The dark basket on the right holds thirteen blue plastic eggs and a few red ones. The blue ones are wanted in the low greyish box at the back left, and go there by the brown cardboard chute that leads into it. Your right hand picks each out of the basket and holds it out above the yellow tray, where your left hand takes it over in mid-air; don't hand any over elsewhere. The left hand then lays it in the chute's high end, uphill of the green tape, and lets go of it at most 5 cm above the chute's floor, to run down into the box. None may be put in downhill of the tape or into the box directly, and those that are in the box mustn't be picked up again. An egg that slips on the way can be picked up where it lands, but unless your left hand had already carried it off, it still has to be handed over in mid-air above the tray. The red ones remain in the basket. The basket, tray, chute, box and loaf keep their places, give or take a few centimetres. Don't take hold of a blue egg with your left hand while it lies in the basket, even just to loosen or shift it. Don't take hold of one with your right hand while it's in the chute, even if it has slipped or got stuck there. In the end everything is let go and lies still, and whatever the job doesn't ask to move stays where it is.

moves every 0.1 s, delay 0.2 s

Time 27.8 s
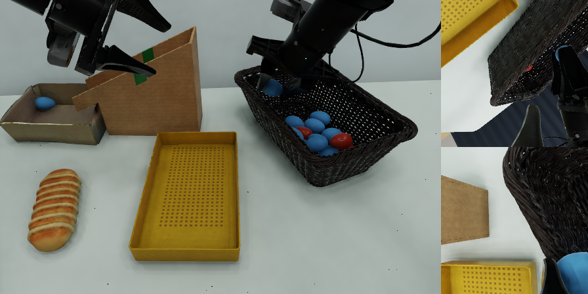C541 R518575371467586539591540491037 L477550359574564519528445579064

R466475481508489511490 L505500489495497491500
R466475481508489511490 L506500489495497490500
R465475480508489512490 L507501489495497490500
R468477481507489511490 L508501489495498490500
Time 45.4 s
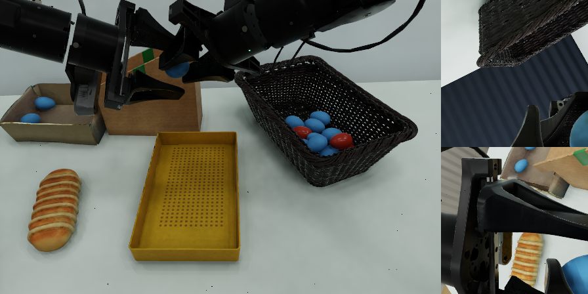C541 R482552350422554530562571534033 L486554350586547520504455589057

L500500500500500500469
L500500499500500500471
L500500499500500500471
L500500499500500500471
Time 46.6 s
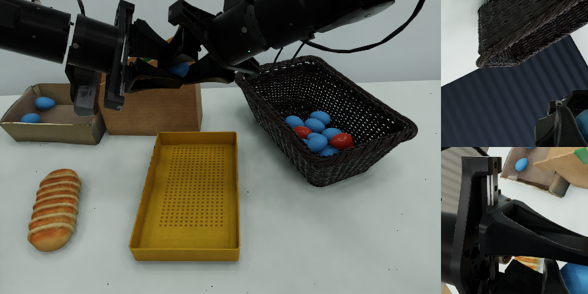C541 R481553349421554530562571534036 L486554350586547520504455589030

R519491495502497496500 L491492511507504509490
R528490495503493493500 L487488519510506513490
R536499502505489488500 L485487527513507516490
R539509507506486484500 L484489531514507518490
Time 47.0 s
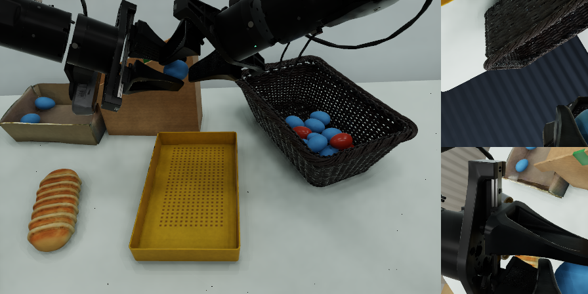C541 R484550349422555529562570536044 L485554350584551518510453588030

R539516513507484483500 L484492533514506518490
R538521515507484482500 L485497534513506518490
R537526516506484481500 L487500534513506518490
R537527516506484481500 L489500534513507519490
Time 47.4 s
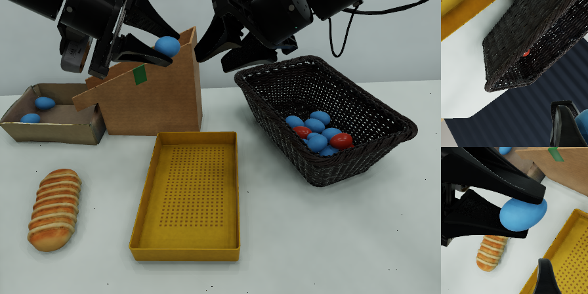C541 R495551352426563524565558549044 L482549357578560517526445579030

R536527517506484481500 L491500533513507518490
R537528518506484481500 L492500532512507518490
R536528519507484481500 L492501532512508518490
R536528519507484481500 L492502532513508518490
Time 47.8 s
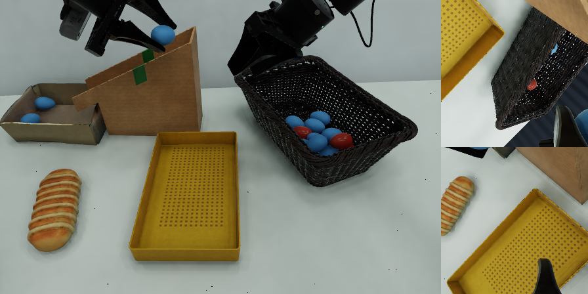C541 R507559359437576516564539567044 L478549369565573520546441567030

R536528519507484481500 L492503532513508517490
R536528520507484481500 L493505532513507517490
R536529520507484481500 L493507531513507517490
R536529520507484481500 L494509531513507517490
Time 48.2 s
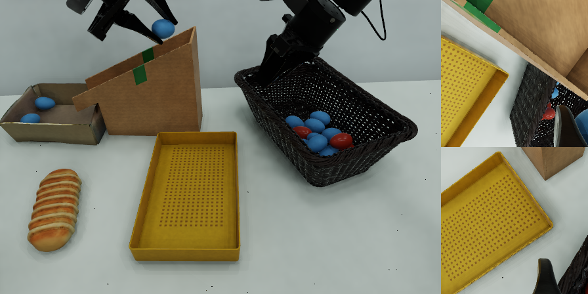C541 R516566365448584513557523579044 L477550377554581523561443555030

R526520513505489487500 L495506522510505512490
R524519512505490488500 L496508519509504511490
R522517513505491488500 L496508517509504510490
R522517514505491488500 L496508518510505511490
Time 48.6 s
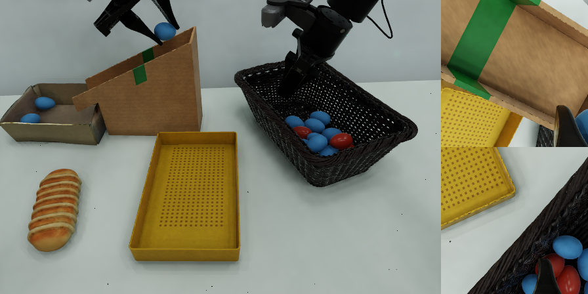C541 R527575372462592512544506589044 L476554385542587527576451542030

R518513509502494491500 L497504514508503508490
R516512507502495492500 L497503513507502505490
R514511506502495493500 L498502512506501503490
R514511507502495493500 L498502512507500502490
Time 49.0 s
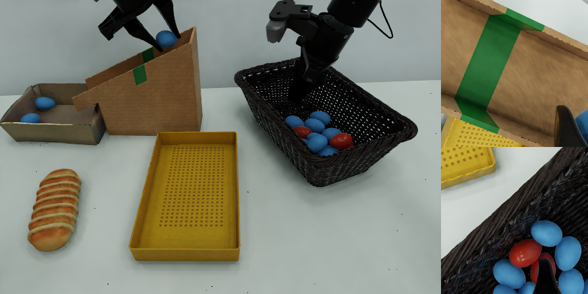C541 R532579376470595513536498593044 L475558388535589529583456535030

R513510506502496494500 L498501512507500502490
R512509505502497495500 L499501512506500502490
R512509505501497495500 L499498512506500502490
R511509505501497495500 L498499512506500501490
